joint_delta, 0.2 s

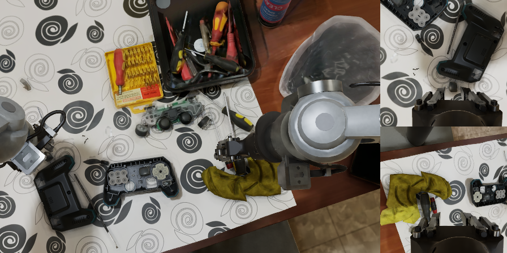R joints 29 28 -85 128 -20 5 -52, 325 -95 107, 12 32 -94, 20 92 34, 42. L joints -50 -67 133 -91 -11 -12 27, 456 252 23, 0 0 -100, -50 86 0, 32. Camera 231 11 999, 19 -6 -98, -33 -95 0

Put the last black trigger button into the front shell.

R500500500500500500500501 L506499500504502502497501
